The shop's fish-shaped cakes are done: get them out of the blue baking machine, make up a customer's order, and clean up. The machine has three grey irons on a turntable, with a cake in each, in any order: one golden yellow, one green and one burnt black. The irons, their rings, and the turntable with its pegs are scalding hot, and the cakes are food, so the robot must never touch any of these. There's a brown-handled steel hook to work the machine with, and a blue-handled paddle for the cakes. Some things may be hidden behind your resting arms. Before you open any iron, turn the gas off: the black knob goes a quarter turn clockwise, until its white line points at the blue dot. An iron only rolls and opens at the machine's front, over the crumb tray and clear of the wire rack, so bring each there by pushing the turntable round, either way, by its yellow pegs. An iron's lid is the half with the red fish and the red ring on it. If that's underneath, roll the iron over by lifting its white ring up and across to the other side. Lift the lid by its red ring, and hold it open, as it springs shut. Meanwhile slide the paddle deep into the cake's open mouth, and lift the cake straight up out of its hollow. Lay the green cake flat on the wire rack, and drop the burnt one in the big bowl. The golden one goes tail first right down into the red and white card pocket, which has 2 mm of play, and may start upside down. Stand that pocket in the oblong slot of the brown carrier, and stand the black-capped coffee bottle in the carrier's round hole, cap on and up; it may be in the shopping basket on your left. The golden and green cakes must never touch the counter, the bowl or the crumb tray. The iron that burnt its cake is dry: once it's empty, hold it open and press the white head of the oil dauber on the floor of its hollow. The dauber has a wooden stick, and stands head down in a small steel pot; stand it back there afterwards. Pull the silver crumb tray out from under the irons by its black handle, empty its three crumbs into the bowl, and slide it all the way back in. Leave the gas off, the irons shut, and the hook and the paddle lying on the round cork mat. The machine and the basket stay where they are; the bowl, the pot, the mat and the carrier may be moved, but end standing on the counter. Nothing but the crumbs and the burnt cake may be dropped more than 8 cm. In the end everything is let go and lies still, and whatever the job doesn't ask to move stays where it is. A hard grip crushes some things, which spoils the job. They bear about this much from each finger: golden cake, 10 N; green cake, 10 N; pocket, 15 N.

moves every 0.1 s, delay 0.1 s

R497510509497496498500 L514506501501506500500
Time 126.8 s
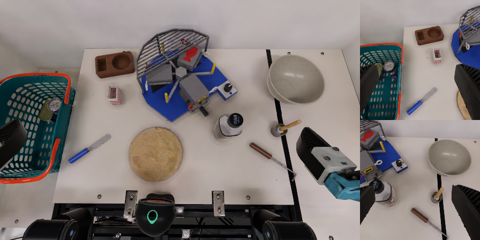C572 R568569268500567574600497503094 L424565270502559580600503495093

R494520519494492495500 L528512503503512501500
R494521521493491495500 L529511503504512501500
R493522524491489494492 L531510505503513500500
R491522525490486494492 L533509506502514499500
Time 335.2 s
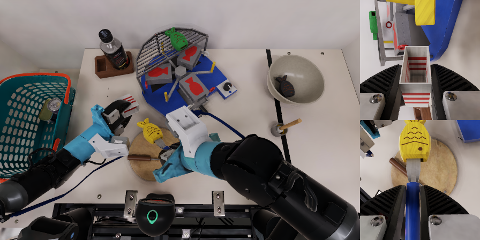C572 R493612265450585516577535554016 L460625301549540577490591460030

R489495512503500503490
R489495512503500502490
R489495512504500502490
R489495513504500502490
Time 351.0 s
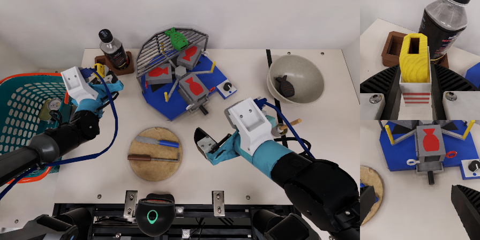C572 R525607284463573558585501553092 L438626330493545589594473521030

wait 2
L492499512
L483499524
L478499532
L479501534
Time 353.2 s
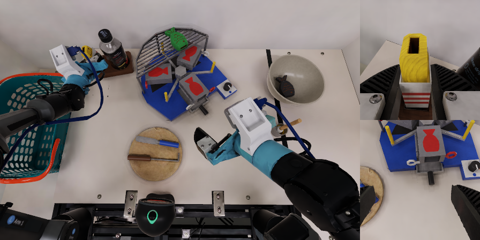C572 R525607284463572558585501553092 L421632353493543590594472521030

L500509498498500503500
L503512497499500506500
L505513497500501510500
L505513496500500512500
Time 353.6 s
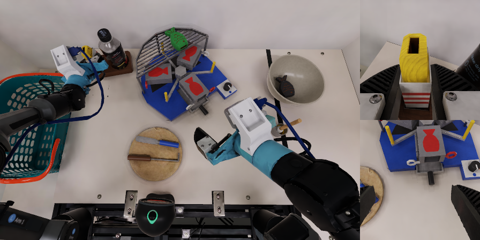C572 R525607284463572558585501553092 L421633354492542590595475520030

L504510496499500509500
L504510495500500510500
L505509495500500511500
L506509495501500513500
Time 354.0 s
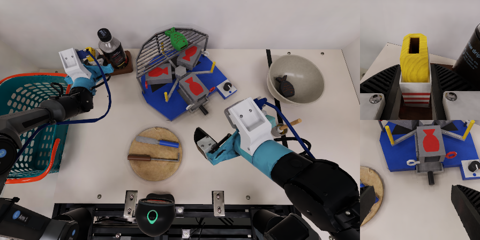C572 R525607284463572558585501553092 L422635354487539591597486520030

L506509495501500515500
L505506496501501510500
L503504496500501506500
L502503496
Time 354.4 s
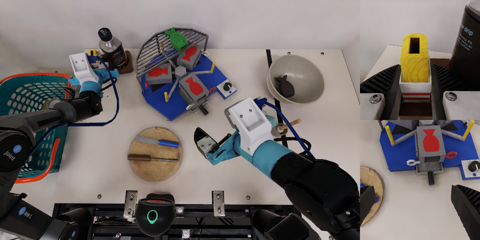C572 R525607284463572558585501553092 L423637353482536592598498519030

L502503497
L503503497
L503503497
L502503497
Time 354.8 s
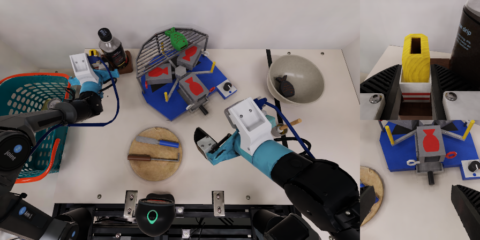C572 R525607284463572558585501553092 L423637353482535592598499519030

L502502497
L501502498
L501502498
L501502499
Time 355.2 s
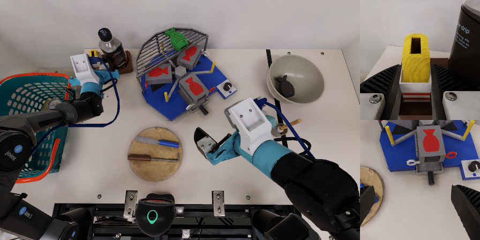C572 R525607284463572558585501553092 L424637353482535592598500519030

L501502499
L501502499
L501502499
L501502499
L501502499
L501502499
L501502499
L501502499
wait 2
L500501499499500500514
L500501499499500500509
hold
L498494503
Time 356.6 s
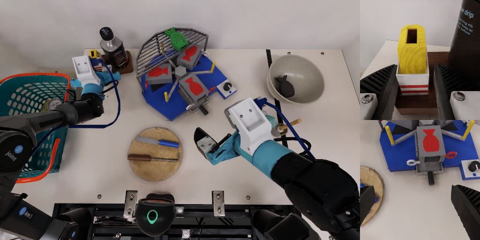C572 R525607284463572558585501553092 L424639352483537591598500518040

L498495503
L498495503
L498495503
L500491492
L502488482
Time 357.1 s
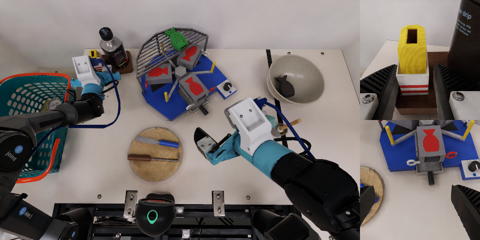C572 R525607284463572558585501553092 L424639351483537591598500518039

L505483472
L506480468
L506474466
L505469464501500500500
